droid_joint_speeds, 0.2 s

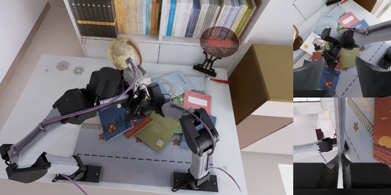R joints 32 111 65 0 -59 44, 260 71 127, -16 92 -36, 14 -34 -93, 4. L joints -50 78 101 -51 -1 -1, 240 5 394, 59 -66 -46, -74 -67 0, 69. Camera -100 -35 966, 50 2 -87, 7 -100 2

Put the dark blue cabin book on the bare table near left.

[0.30, 0.27, 0.24, 0.41, 0.26, 0.43, 1.00, 0.00, -0.01, -0.03, 0.03, 0.00, 0.00, 0.19]
